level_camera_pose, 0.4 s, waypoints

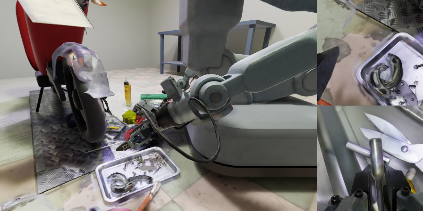R 19 472 1343, -58 75 30, 46 0 89, 15. L -108 272 438, -79 58 21, 25 0 97, 92. Camera 497, 0 33 94, 100 0 0
R505618586442575530546500589015 L473568360421558521525500597092

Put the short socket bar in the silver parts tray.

R498602565437577507531517594000 L474569388435566537529477593034
